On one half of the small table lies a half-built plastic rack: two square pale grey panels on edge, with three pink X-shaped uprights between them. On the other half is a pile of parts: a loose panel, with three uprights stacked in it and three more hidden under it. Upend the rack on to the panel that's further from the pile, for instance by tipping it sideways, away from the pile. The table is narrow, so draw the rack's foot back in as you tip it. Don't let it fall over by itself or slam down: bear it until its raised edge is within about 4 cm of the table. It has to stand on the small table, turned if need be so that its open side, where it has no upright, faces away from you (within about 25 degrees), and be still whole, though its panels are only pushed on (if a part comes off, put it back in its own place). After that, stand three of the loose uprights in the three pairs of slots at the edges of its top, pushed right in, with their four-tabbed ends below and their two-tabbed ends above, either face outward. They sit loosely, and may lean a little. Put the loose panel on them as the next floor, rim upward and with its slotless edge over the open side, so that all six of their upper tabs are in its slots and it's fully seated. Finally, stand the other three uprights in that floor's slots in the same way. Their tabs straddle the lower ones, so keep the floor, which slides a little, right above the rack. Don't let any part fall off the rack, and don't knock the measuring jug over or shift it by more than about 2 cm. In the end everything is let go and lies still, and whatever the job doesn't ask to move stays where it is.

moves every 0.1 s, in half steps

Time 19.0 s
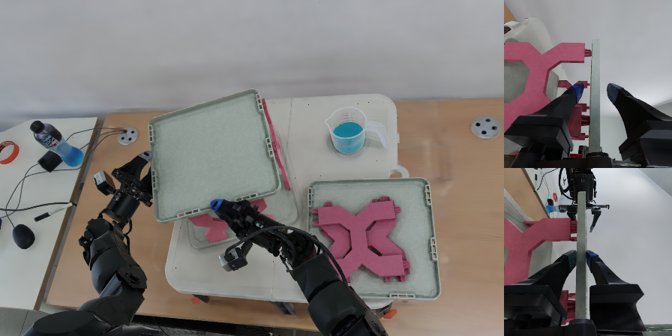C558 R437696345416500554498400498014e502677274 L402697379549500587499400500040e406671296

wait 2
L495500495
L491500489
L474500467
L459504447
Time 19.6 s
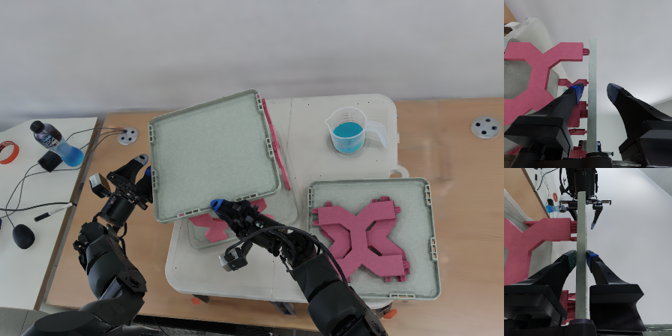C558 R437696345416500554498400498014e502677274 L399696375550500587500400500040e406672293

L469506460
L475506461501496506500
Re511496505 L472504453503496510500e515514476
R500492500e515496504 L479510446502492516500e528520466
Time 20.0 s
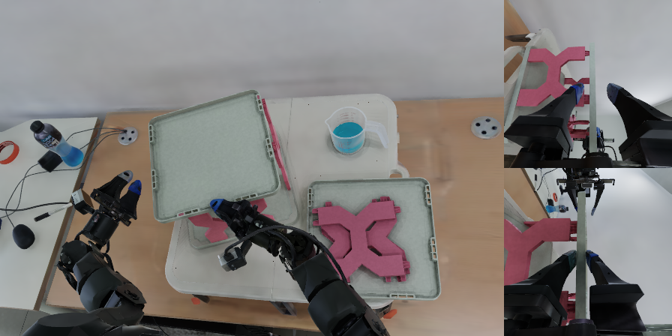C558 R436696345416501554498400498014e503677274 L391696366547502588507400499040e406675288

R502484500 L498514450502488518500
R505478505 L516520452503488526500
R507476509500500500490 L515520456504486532500
R507476511 L519518457504488532500
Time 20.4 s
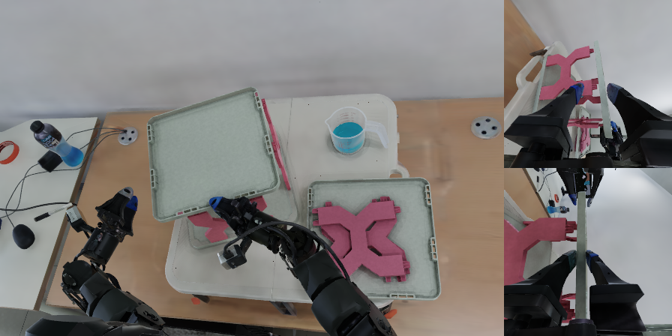C558 R437694345415502553497400499014e505676275 L391698357538508592528404497040e413679279

R510476513502500500490 L517516456506486532500
R507484511 L516516454506486532500e536510429
R507492507 L516518454504486532500e531506424
R502502504 L522522453502490534500
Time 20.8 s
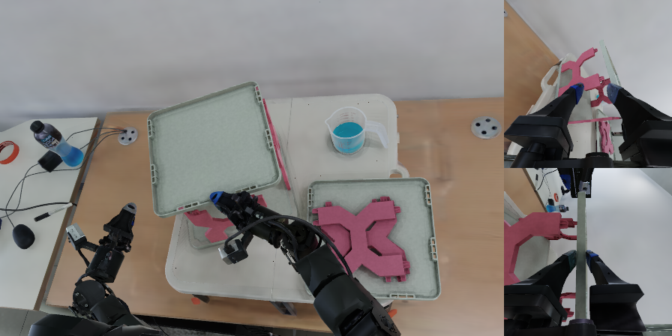C558 R438692347415503553496400499014e506676276 L391700349525513596553415497040e419681267

R502510504 L525518455504488532500
R502506504 L521516455506486530500
L516516454506484530500e503486409
R496492500 L522520451502488532500
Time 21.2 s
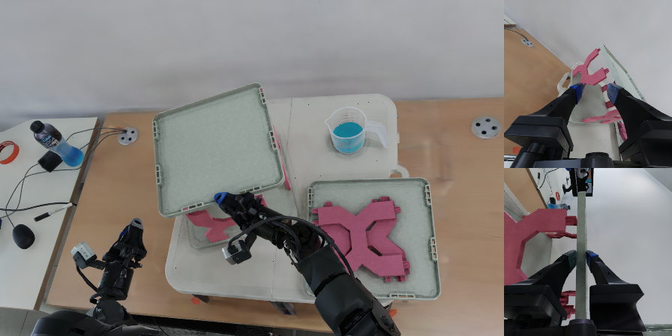C558 R439694347416504554495400499014e506676276 L392701341511512599573432500040e423679255

R496492500 L522520453502490530500
R496492500 L516512470500494514500
R496494500 L517514474499494512500
R498496500 L513510472502490518500e497484462
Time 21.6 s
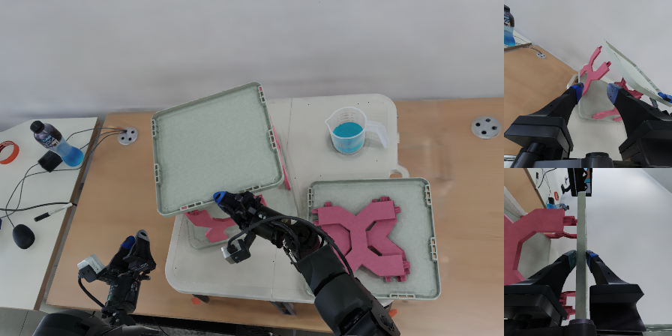C558 R439693348416502554496400498014e506676276 L393703336503511599584445504040e422676245

L516514468502492516500
L513512478499496508500
L506508485501494506500
L510510483501494508500e487488477
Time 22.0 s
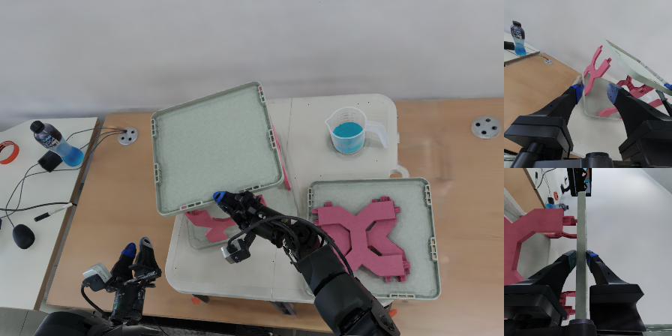C558 R439693348416502554496400498014e506676276 L394703332498509600588453506040e421674241

L510512481501494508500e483486474
L510512481497498510500
L502506484499496512500
L502506486501496510500
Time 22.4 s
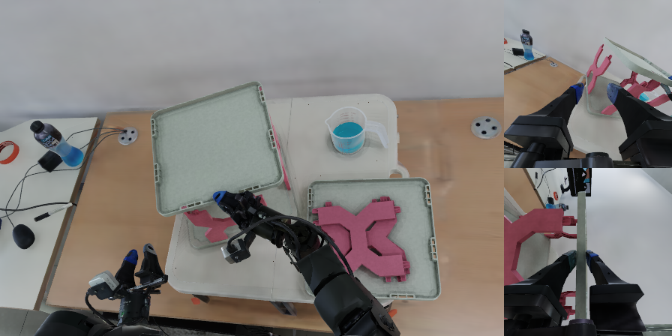C558 R439693348416502554496400498014e506676276 L395704329494508600592461508040e419673238

Re509496505 L505506489e482492486
Re509496505 L505508493e480494488
L506506497
R506506501
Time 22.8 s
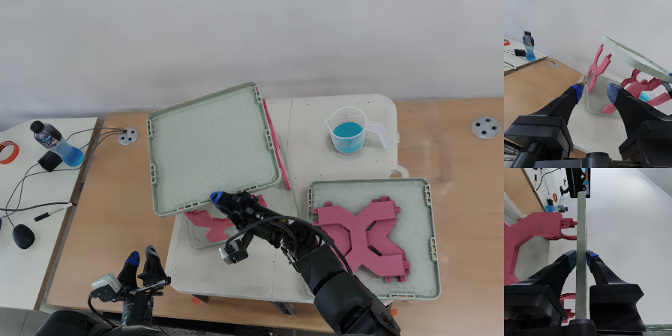C558 R438693347415501553497400498014e506675277 L396705329493508599591461509040e418672236

R504504501
R502504500
hold
hold
